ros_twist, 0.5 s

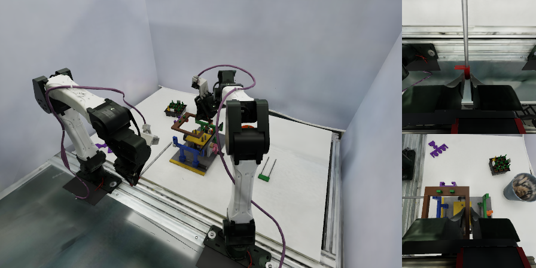R 351 18 191, 5 86 -51, 100 -3 5, 11. L -9 68 140, 25 1 -97, 1 -100 0, 14. Camera -290 -340 692, 68 37 -63, 47 -88 -1

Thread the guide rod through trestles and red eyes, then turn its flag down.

right_twist: {linear: {x: -0.003, y: -0.003, z: -0.014}, angular: {x: -0.03, y: 0.02, z: -0.01}}
right_gripper: {position: 0.000}
left_twist: {linear: {x: -0.001, y: 0.001, z: 0.000}, angular: {x: 0.00, y: 0.00, z: 0.00}}
left_gripper: {position: 0.000}
